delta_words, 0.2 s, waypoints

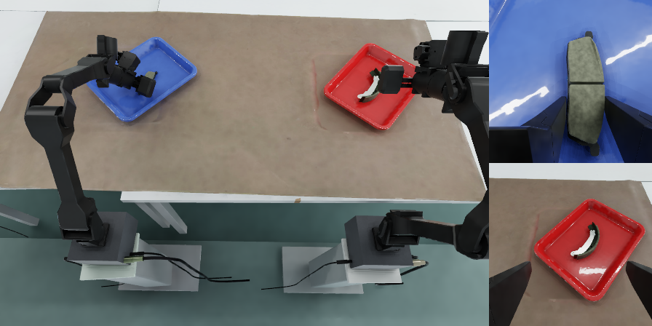R 412 555 507, 1 65 76, 100 -1 -1, 86. L -368 813 702, 24 83 50, 90 0 -43, 29. Camera 835, 1 90 43, 100 -1 0

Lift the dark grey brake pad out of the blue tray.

R right 1 tipaway 0 open 1 L right 16 up 56 near 2 tipaway 1 close 20
